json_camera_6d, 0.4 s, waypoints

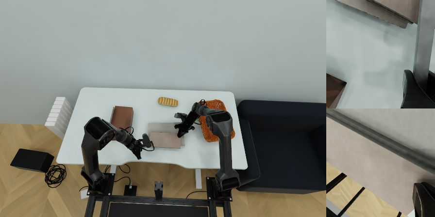R 102 169 1153, -43 76 49, 83 12 54, 0. L -144 247 1102, 16 39 90, 39 81 -43, 14. Camera 1138, 1 -52 -85
{"right": {"position": [0.102, 0.169, 1.153], "rotation": [-0.349, -0.640, 0.685, 0.834, 0.122, 0.539], "gripper": 0.000}, "left": {"position": [-0.144, 0.247, 1.102], "rotation": [0.904, -0.426, 0.023, 0.394, 0.814, -0.426], "gripper": 0.014}}

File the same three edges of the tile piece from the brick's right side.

{"right": {"position": [0.100, 0.168, 1.160], "rotation": [-0.344, -0.653, 0.675, 0.838, 0.112, 0.535], "gripper": 0.000}, "left": {"position": [-0.148, 0.245, 1.112], "rotation": [0.936, -0.349, -0.048, 0.303, 0.867, -0.397], "gripper": 0.007}}
